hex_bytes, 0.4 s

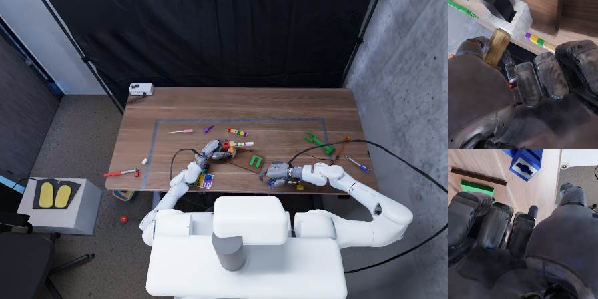R 189 1248 483, -22 97 -10, 66 7 -75, 46, tips -56 -137 240, -52 -192 241, -25 -147 137, -3 -149 133, 15 -155 126. L 10 1249 689, 86 50 8, -9 0 100, 19, tips -69 152 225, -70 181 226, -35 153 129, -16 156 127, 5 164 120. Camera 1321, -2 88 48, 100 2 0

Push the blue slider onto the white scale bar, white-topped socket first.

84F8498677967B48357DE800800800800800800800800800800800800800800800800800800800800800FFF800800800800800800800800800800800800800800800
